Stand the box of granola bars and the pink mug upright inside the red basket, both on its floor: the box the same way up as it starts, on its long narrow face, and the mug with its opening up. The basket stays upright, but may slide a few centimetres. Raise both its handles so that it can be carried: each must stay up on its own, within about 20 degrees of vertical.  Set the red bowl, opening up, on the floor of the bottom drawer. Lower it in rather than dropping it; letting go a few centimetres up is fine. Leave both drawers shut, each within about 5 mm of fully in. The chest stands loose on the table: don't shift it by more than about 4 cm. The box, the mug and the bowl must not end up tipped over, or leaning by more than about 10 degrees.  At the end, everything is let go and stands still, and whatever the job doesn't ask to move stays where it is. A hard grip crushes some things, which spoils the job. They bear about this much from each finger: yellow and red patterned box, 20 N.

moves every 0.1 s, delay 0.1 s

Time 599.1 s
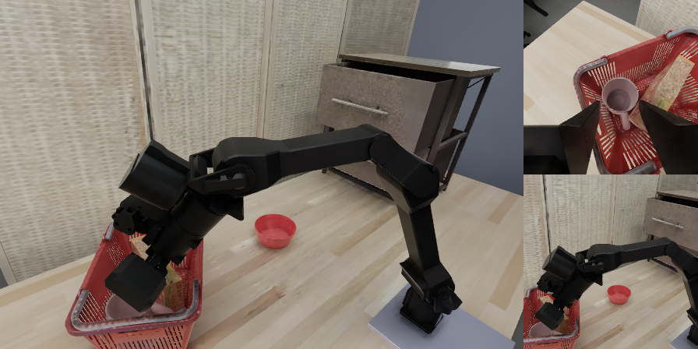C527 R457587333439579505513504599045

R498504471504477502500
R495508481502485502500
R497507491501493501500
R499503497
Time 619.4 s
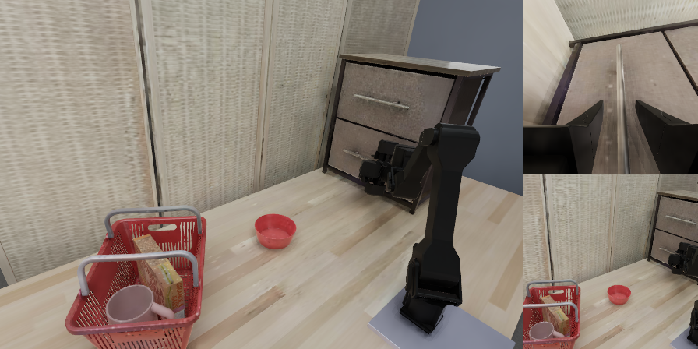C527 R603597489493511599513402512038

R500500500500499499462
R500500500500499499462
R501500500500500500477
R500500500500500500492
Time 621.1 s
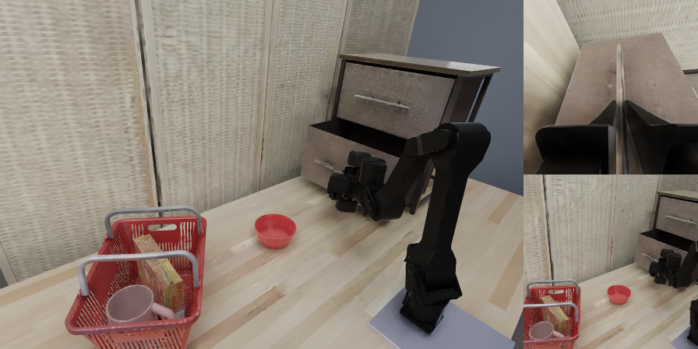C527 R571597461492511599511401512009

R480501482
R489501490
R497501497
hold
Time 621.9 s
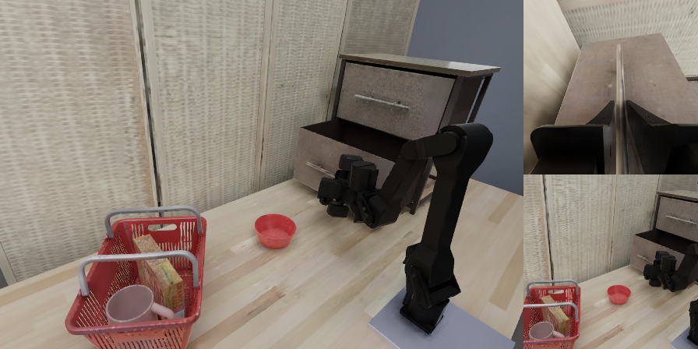C527 R563598453492511599510401512023

R485496475502491501506
R478498466495489497500
R476501464489490492500
R477506467484490488500
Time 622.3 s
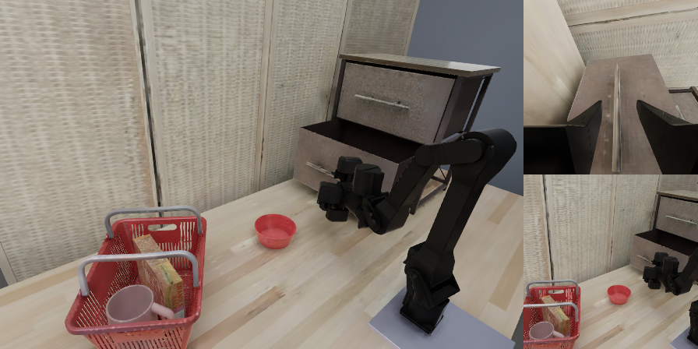C527 R557597443480515597506401516040

R479507471482490486500
R478505472480489484500
R477508469478487482500
R475510466475485479500
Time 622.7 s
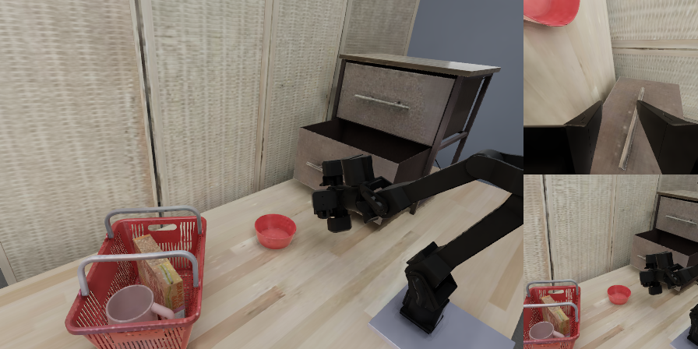C527 R548600431473545585481411541040

R472511464473484477500
R470511462471483476500
R470514461470483476500
R473515467473484478500
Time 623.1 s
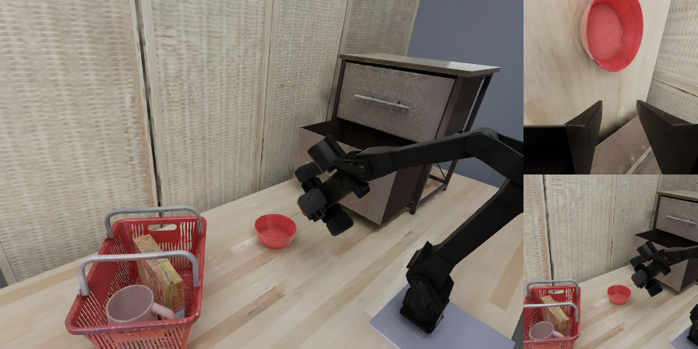C527 R537605416477581554445444561040

R476517472476486480500
R484518484484491487500
R489517492491495492500
R495510498496498497500
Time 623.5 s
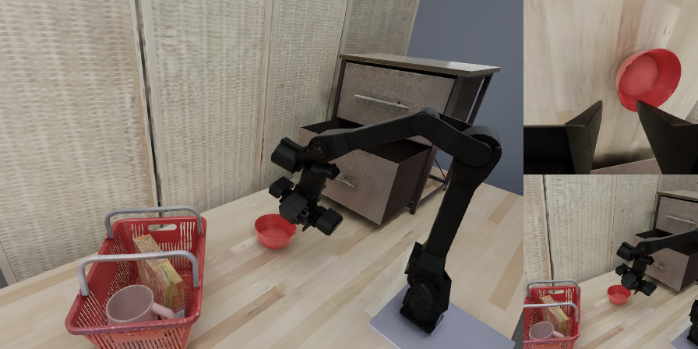C527 R528612406492597525425478562040

R497502500
hold
hold
hold
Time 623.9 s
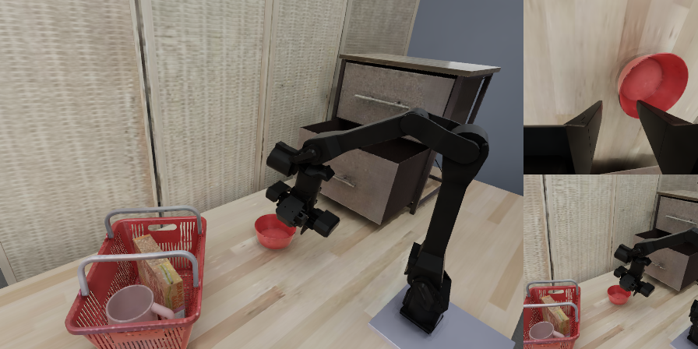C527 R528614406494597523424480562040

R497513505500500500488
R494527508500499500488
R494530507
R495524506501499501500
R498512503
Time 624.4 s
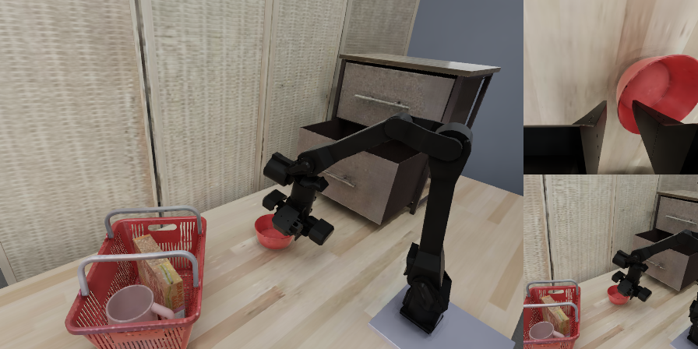C527 R526623408493597523424480561028

R500504501
hold
hold
hold
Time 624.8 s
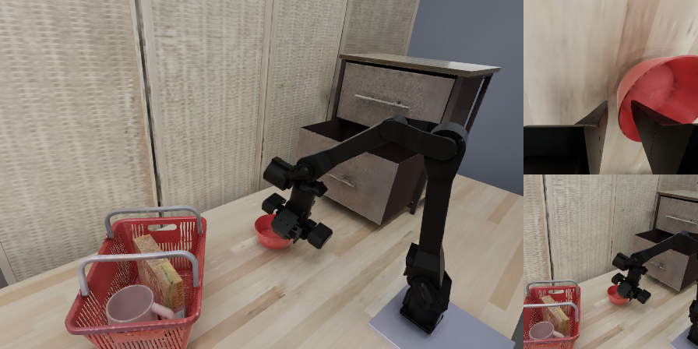C527 R526625409493597523423480561027

hold
R500500499500500500473
R500500499500500500473
R499500500500500500487
hold
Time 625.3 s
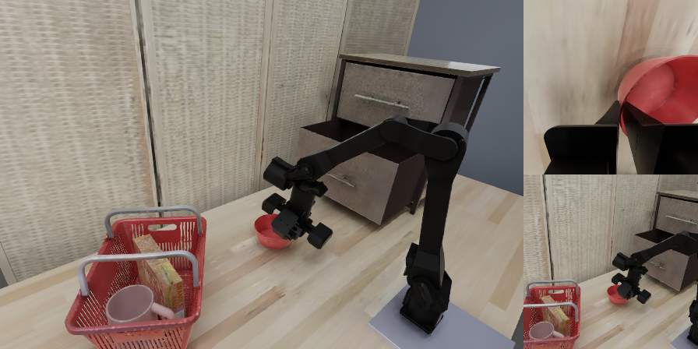C527 R526625409493597523423480561002

hold
hold
R501484500
R501469500
R499457500
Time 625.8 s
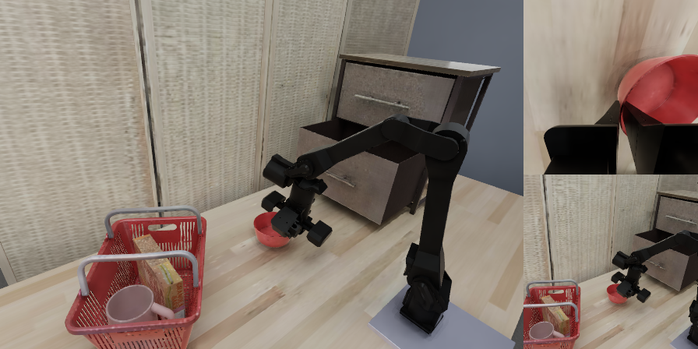C527 R525621409493597523423479561002

R501455499
R499463500
R500474500
R500488500
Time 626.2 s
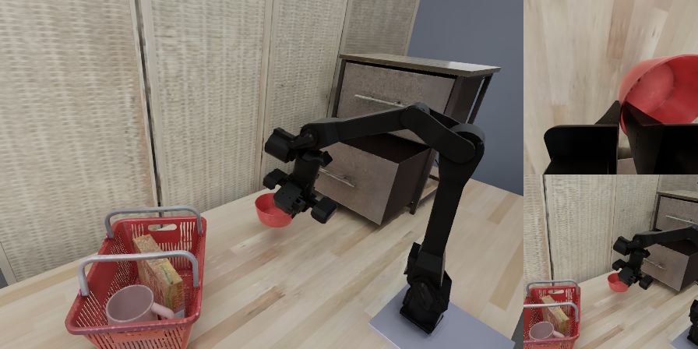C527 R526606409493597523423480561002

R499495500
hold
hold
R508487506
R517474511499501500499
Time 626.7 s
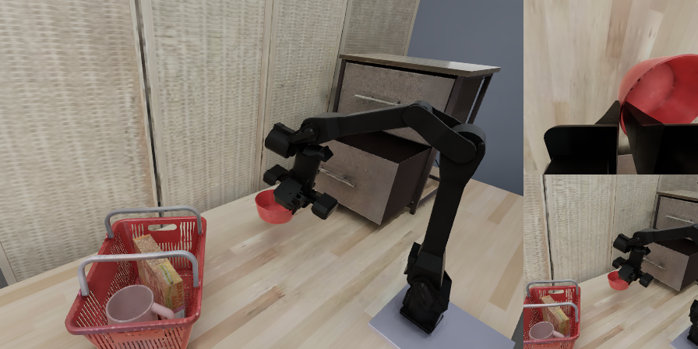C527 R526603409493597523424480561002

R528459518
R534451522500502500499
R537447526
R538449527500503500499
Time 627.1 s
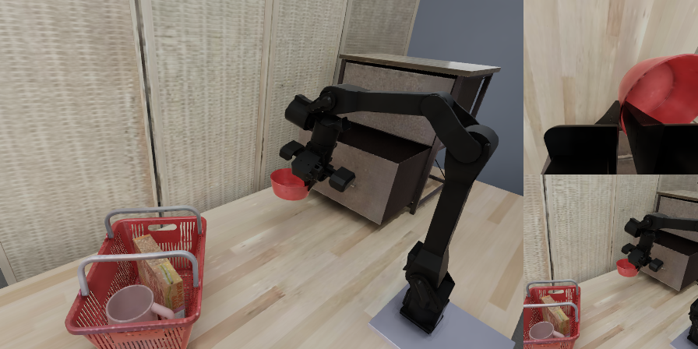C527 R537587417493597523425480563002

R540453530502504500499
R541456532504504500499
R543461536507502502499
R545466539509502503499
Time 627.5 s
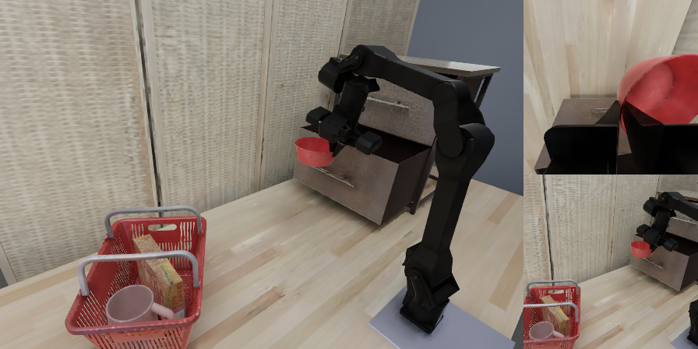C527 R553568430494596527428477566002

R546473544510501503499
R546479547509501502499
R545489550507501501499
R544497552506500500499
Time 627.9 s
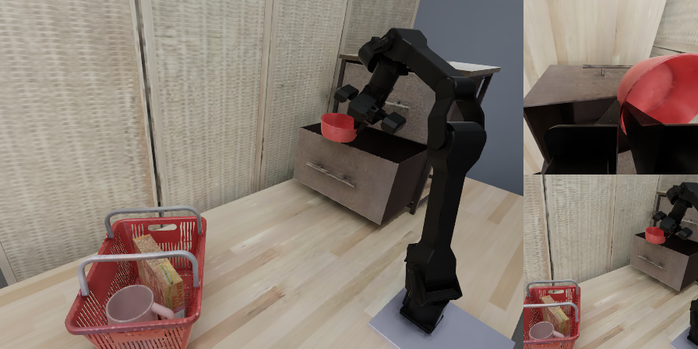C527 R571558448490592538431466564002

R537516551504500500499
R532530550
R521547543497501498499
R514556537492503497499
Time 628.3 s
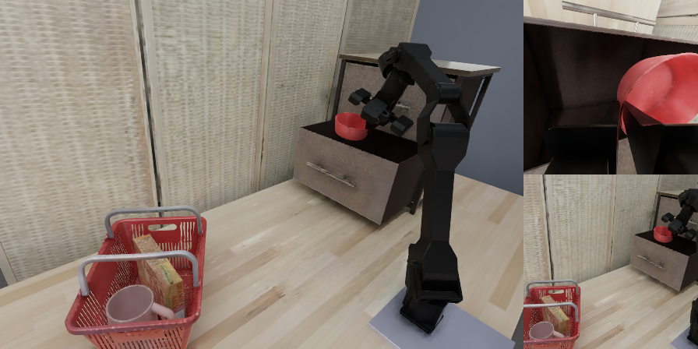C527 R586567468490590542431463563002

R505562529489504497499
R503563525489505497499
R500562517491504497499
R496560512492503499499
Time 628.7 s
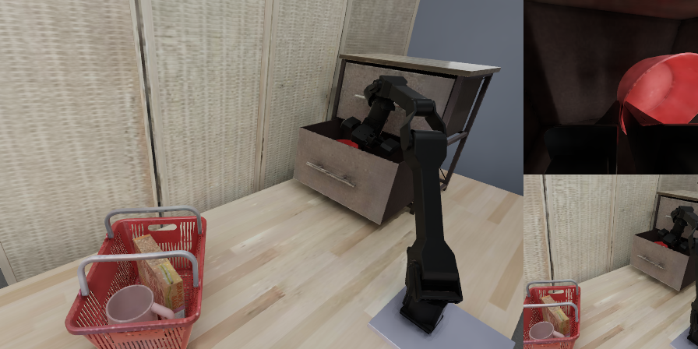C527 R588592479496596529434476571002

R496548507495501501499
R498536504497501503499
R499524502
R500517501
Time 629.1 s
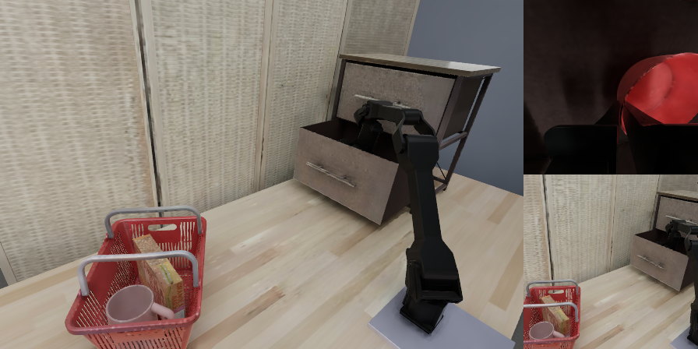C527 R587610481495597522435480574002

R500509500
R500502499
hold
hold
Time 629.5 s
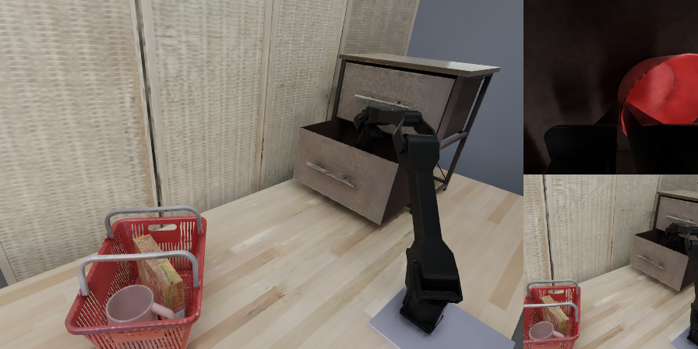C527 R587613481495597523436480574002

hold
hold
R500500500500500500521
R500499500500500500521
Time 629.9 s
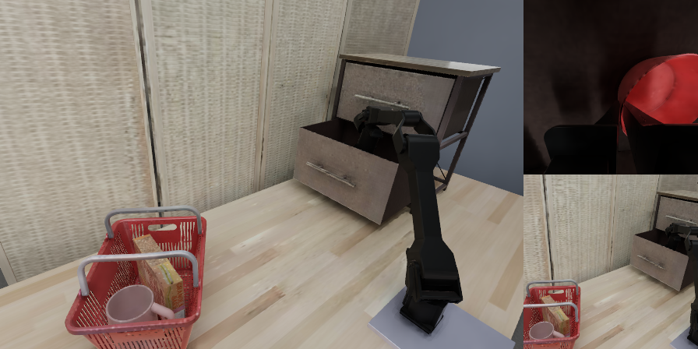C527 R587613481495597523436480574002

R500485496500500500517
R501472493
R506454495506500498500
R510444498511501497500
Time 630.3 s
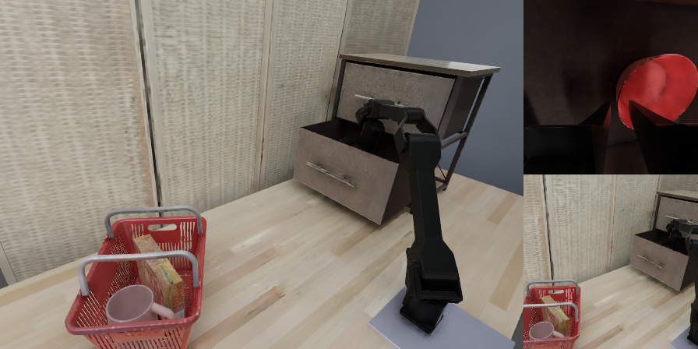C527 R587606480495597523436479574021

R510437493512504500500
R509435485511506502500
R498437475508504503500
R488440469505501502500
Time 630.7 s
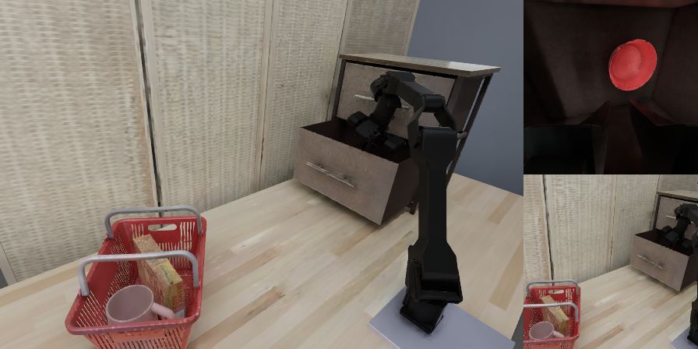C527 R591581476497593538440468573021

R475454461506501501500
R467465456509503501500
R461484453512506500500
R459495452514508499500
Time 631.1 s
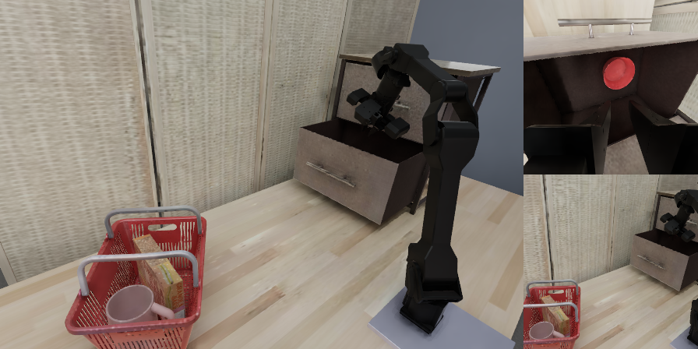C527 R580563460497588547442460571021

R463516457516508499500
R468531466518507500500
R484543483520506501500
R495546495521506502500
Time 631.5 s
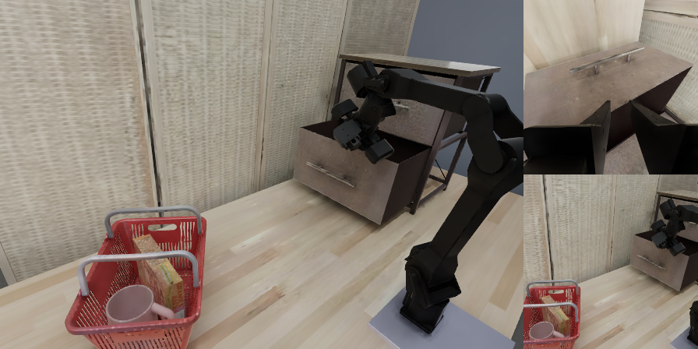C527 R567570444504575566449444565021

R510533508514505501500
R517515515507503499500
R525501522504502499500
R528500524502501498500
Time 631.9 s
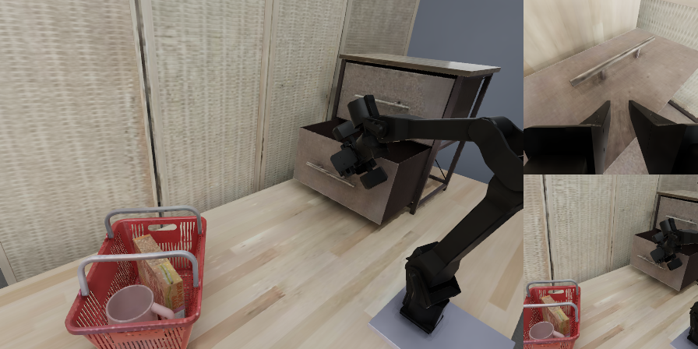C527 R571581447508562578452434558021

R534499530502502499500
R539499534502502498500
R543499536502503498500
R543498536501503498500
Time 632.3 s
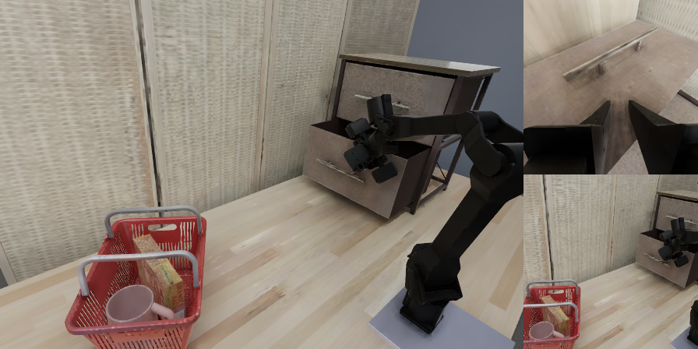C527 R584582459510560579452433557021

R542499536501502498500
R542499536502502498500
R539498533502502498500
R535498530501502498500
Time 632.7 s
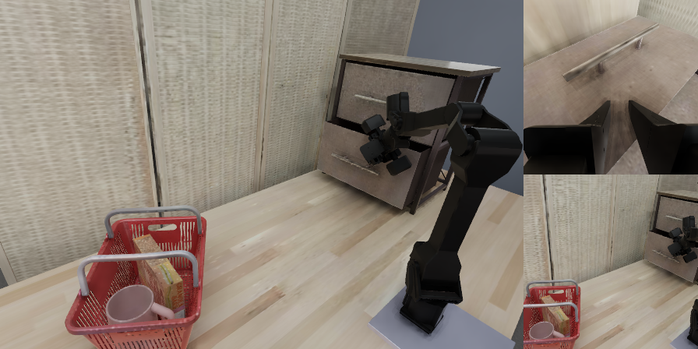C527 R601582473513559580453433557021

R528499523501502498500
R522499518
R515500514501501499500
R513499512
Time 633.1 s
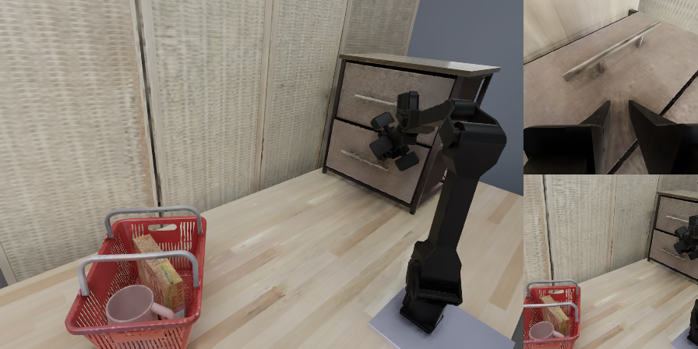C527 R611582482516558580453433557021

R508500506
R503499503
hold
hold
